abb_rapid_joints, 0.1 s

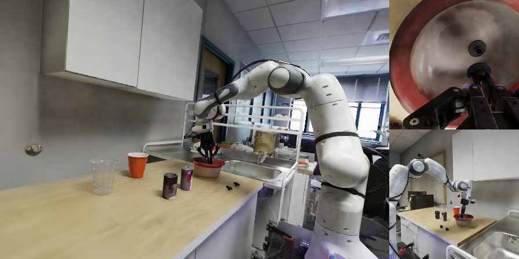R joints -11 21 -5 -98 0 103 -147, 552 -167 234, -28 3 -96, -73 -66 19, 12. Camera 85 741 464, 54 -84 -6, -83 -54 9
MoveAbsJ [-11.1,20.7,-5.3,-98.1,-0.2,103.2,-146.8], vmax, fine, tool0;
g_MoveTo 11.7;

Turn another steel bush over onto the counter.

MoveAbsJ [-4.2,9.4,-5.0,-109.2,-12.1,106.8,-127.8], vmax, fine, tool0;
g_MoveTo 0.4;
